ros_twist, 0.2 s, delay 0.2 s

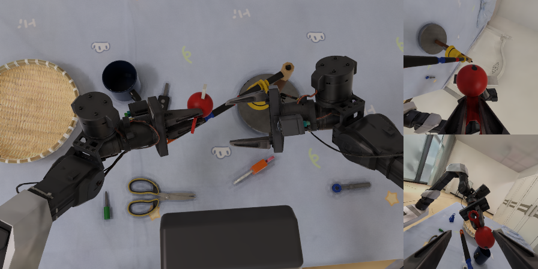R 345 -41 335, 2 98 -18, 88 7 47, 69. L 363 27 325, 21 -97 -13, 52 0 85, 15. Camera 168 32 1002, 23 -2 -97, -8 -100 0

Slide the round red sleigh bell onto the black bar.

right_twist: {linear: {x: 0.083, y: -0.016, z: 0.008}, angular: {x: 0.27, y: 0.05, z: -0.65}}
right_gripper: {position: 0.069}
left_twist: {linear: {x: 0.079, y: -0.026, z: 0.039}, angular: {x: -0.11, y: 0.68, z: 0.21}}
left_gripper: {position: 0.000}
